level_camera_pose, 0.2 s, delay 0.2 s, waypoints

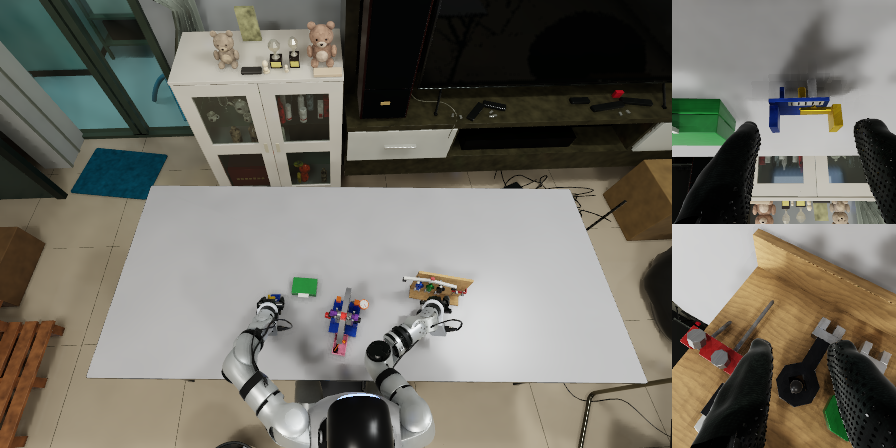R 352 1099 339, 51 65 56, -84 52 16, 29. L -211 1136 346, 0 77 64, -100 0 0, 49. Camera 1169, 0 87 49, 100 0 0
R588775335551565556416552516029 L447784337500577564400500500049

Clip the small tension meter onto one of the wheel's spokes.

R588775335551565556416551516030 L447785338499576565400500499050
